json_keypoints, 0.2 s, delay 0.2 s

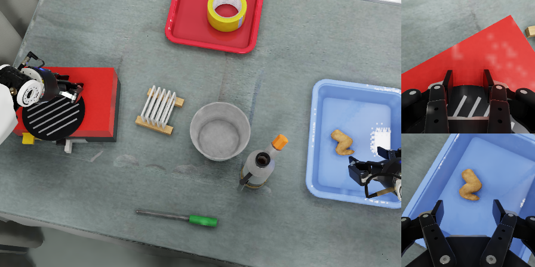R 477 -365 115, 50 29 -82, 50 -86 0, 69. L 509 353 125, 48 -15 -86, -31 -95 -1, 40. Camera 156 -42 1052, 30 6 -95, 21 -98 0
{"right": {"points": [417.5, -400.0, 213.4, 454.9, -326.6, 115.3, 500.0, -403.7, 115.5]}, "left": {"points": [450.6, 371.5, 228.8, 499.3, 324.5, 125.3, 518.0, 381.8, 125.6]}}

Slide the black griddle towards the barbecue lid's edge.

{"right": {"points": [417.7, -400.1, 213.6, 454.6, -326.4, 115.4, 500.3, -404.4, 115.6]}, "left": {"points": [436.2, 377.1, 226.4, 484.1, 330.9, 122.2, 502.3, 387.8, 122.4]}}
